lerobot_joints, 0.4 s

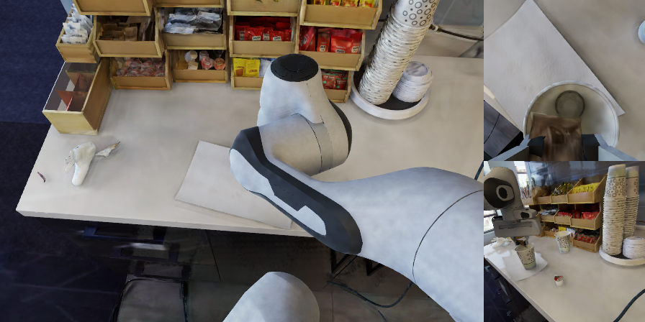R joints -123 43 115 -155 -44 123 34, 371 -27 140, -1 3 -100, 64 -77 -3, 27. Camera -6 4 804, 49 5 -87, 9 -100 0
{"j1.pos": -123.3, "j2.pos": 43.0, "j3.pos": 115.4, "j4.pos": -155.1, "j5.pos": -44.4, "j6.pos": 123.1, "j7.pos": 33.8, "grip.pos": 34}

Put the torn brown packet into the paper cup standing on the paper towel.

{"j1.pos": -120.9, "j2.pos": 38.7, "j3.pos": 112.1, "j4.pos": -155.3, "j5.pos": -47.0, "j6.pos": 127.4, "j7.pos": 34.8, "grip.pos": 26}
